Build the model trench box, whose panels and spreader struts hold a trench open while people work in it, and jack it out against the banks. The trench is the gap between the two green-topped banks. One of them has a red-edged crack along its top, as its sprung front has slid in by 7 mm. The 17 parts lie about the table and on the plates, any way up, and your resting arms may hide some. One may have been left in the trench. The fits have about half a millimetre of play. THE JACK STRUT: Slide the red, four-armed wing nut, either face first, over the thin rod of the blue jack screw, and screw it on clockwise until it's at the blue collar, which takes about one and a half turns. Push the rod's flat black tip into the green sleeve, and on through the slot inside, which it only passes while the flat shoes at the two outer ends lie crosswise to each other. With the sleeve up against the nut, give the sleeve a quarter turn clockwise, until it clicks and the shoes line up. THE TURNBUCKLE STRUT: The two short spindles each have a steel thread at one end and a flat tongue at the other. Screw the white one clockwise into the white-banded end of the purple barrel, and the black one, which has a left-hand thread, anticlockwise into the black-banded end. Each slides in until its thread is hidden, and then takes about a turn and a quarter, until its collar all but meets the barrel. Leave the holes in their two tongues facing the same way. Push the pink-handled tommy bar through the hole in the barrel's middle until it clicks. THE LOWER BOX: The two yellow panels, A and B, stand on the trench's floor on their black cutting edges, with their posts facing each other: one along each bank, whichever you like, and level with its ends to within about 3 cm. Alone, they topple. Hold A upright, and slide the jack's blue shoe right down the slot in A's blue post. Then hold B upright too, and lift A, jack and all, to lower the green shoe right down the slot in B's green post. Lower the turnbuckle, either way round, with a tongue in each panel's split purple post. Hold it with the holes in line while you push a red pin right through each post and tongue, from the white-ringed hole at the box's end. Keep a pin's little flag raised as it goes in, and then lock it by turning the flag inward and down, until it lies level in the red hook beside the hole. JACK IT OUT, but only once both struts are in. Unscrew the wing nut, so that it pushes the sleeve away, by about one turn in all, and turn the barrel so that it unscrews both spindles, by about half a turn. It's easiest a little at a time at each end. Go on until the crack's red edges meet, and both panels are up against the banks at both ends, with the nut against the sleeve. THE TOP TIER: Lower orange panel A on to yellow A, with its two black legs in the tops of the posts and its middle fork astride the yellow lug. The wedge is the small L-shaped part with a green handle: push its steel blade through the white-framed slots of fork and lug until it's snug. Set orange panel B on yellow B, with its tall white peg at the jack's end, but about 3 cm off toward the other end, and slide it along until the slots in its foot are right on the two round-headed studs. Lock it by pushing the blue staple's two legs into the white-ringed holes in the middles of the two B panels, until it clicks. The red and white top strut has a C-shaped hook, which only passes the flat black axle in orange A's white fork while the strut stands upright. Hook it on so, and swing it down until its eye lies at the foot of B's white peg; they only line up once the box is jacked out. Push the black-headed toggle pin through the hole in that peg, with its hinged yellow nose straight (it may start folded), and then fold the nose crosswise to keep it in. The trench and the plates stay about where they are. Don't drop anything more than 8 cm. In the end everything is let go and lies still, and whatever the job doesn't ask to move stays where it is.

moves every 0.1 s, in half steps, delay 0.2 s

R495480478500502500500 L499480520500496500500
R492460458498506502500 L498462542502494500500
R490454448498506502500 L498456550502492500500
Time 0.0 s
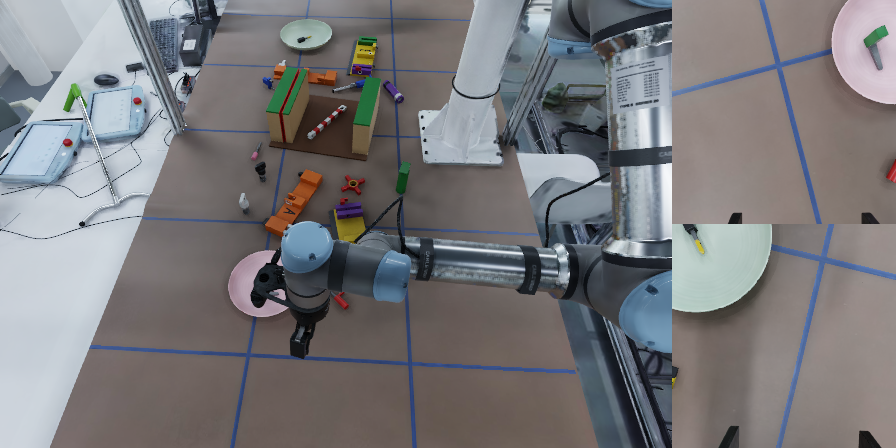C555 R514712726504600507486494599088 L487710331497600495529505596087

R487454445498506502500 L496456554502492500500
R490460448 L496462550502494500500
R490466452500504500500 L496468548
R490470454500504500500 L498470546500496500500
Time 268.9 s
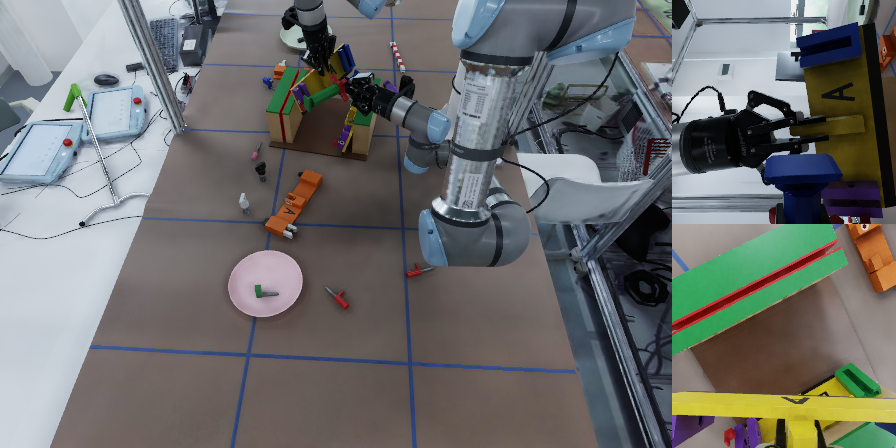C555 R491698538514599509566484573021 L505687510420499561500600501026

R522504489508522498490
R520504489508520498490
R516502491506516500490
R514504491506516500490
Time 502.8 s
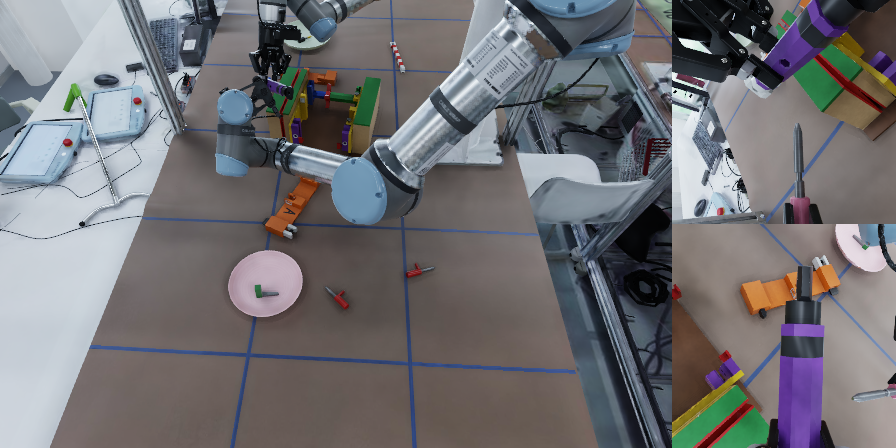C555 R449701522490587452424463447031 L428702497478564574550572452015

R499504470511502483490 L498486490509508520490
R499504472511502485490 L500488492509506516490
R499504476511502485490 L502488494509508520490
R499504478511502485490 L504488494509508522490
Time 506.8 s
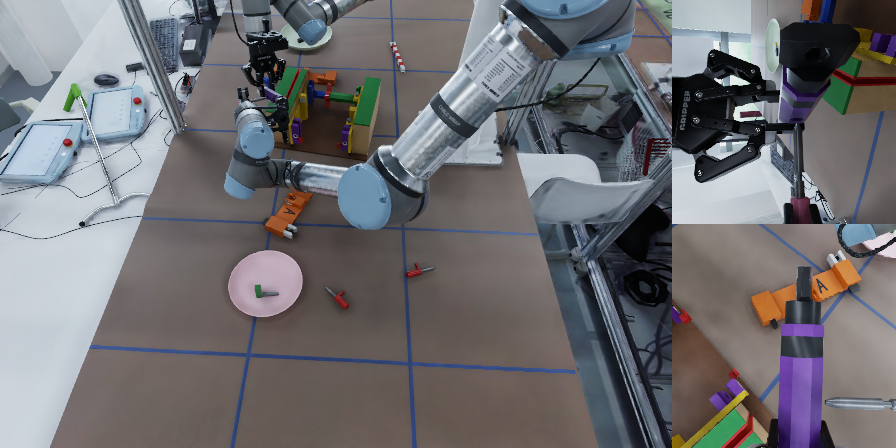C555 R449703514505593465417484446031 L434695498471536589505593464015

L510502508
L510502508
L510502508
L512502509
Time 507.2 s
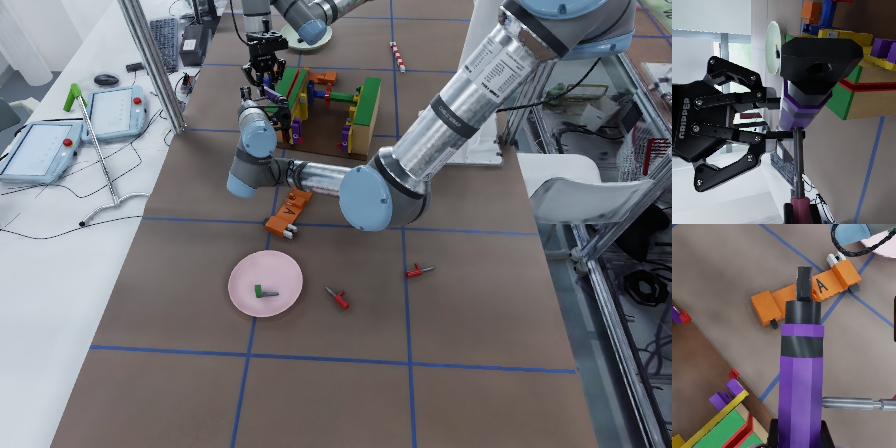C555 R449703514505593465417484446031 L435695499472536589505593464015

L517502511
L521504513
L523504513
L523504515
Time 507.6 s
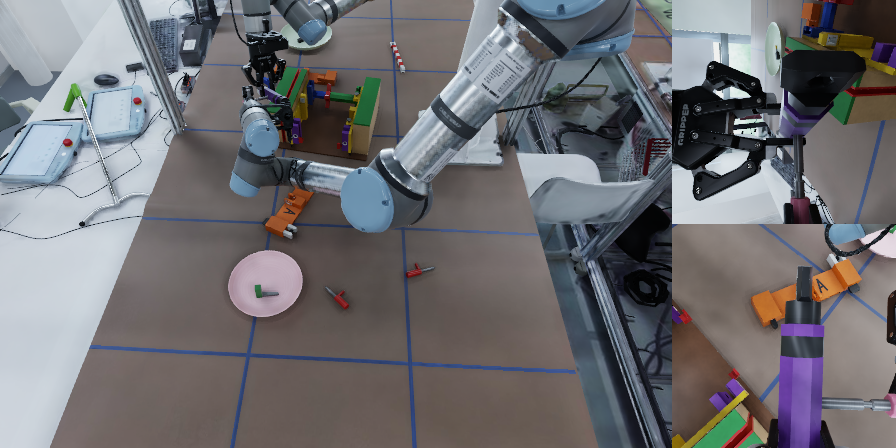C555 R449703514505593465417484446031 L437695500472536589505593464015

L525504515
L525504517
L525504517
L521502513
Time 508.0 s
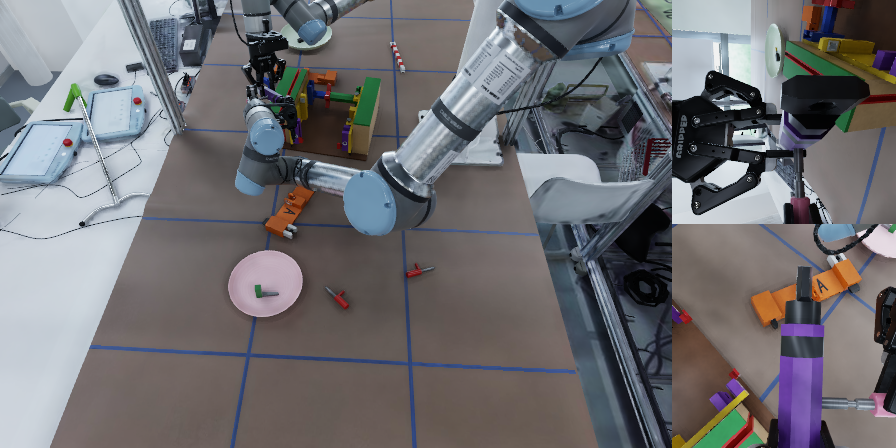C555 R449703514505593465417484446031 L439696502471536589505593464015

L519502511
L517502511
L517502511
L514502509
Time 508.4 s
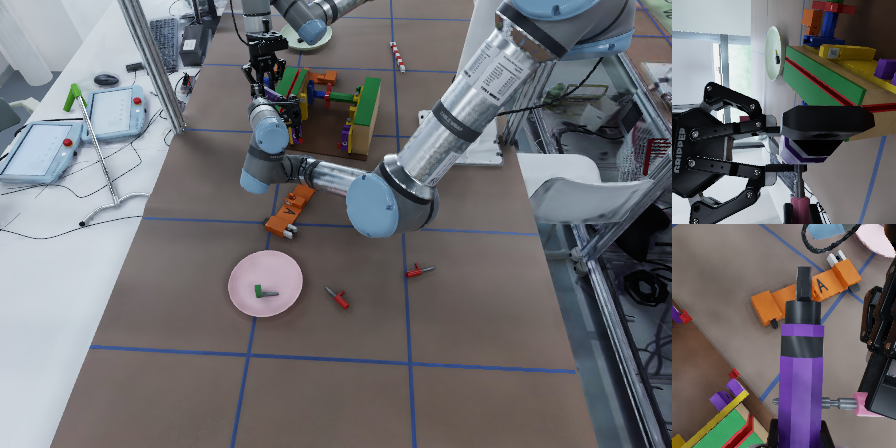C555 R449703514505593465417484446031 L441696503471536589505593464015

L512502507
L512502507
L512502507
L512502507
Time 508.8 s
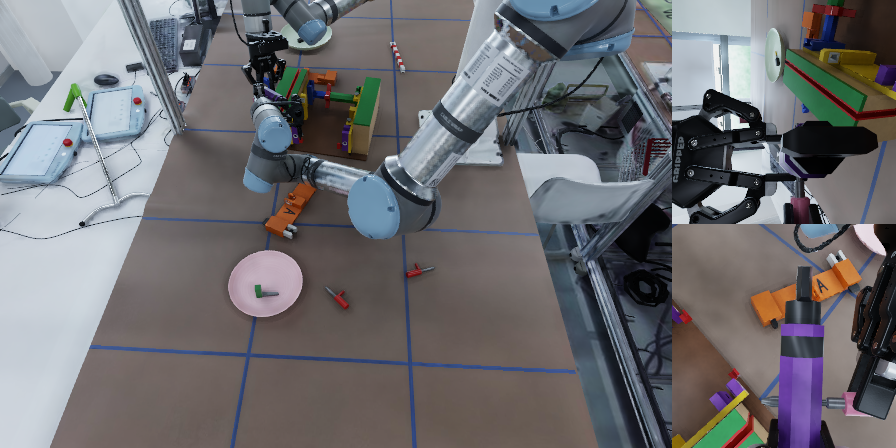C555 R449703514505593465417484446031 L443696504471536589505593464015

L510502508
L510500506
L508500506
L510500506
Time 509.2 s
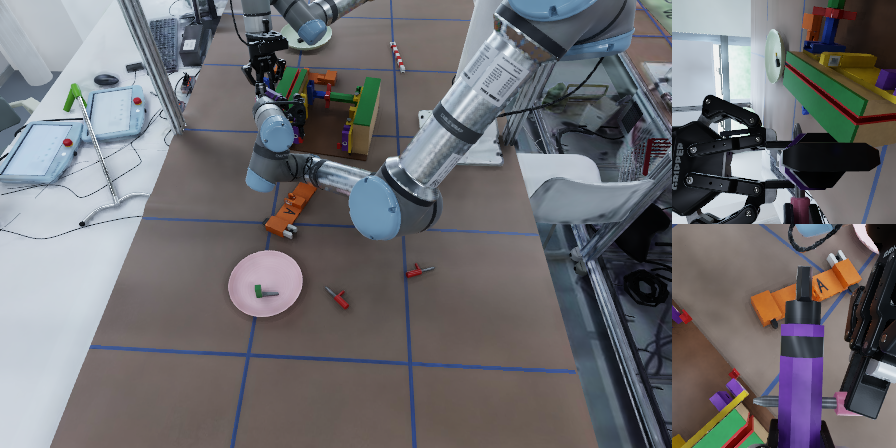C555 R449703514505593465417484446031 L444697505471536589505593464015

L510500506
L512502507
L512502507
L510500508
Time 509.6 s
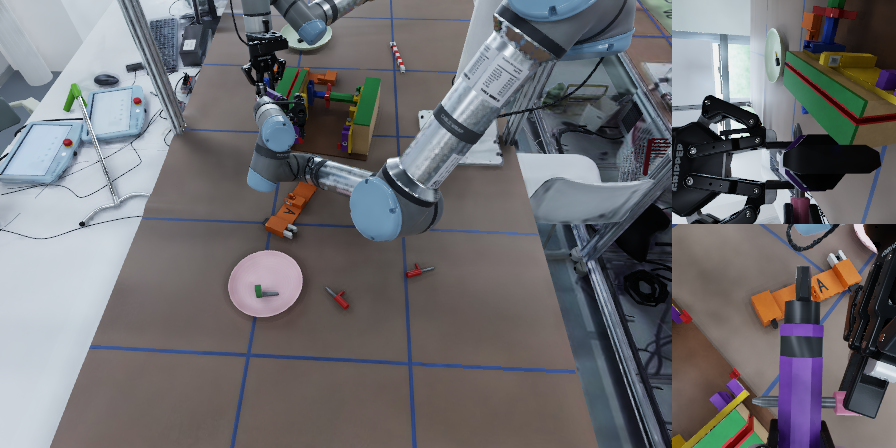C555 R449703514505593465417484446031 L445697505471536589506593464015

L508500506
L508500506
L508500506
L508500506
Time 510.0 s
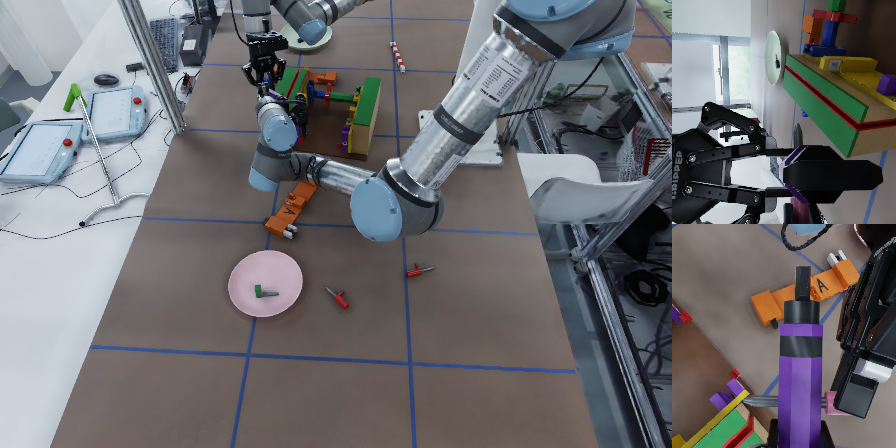C555 R449703514505593465417484446031 L446697506471536589505593464015

L506500504
L506500504
L506500502
L504500502
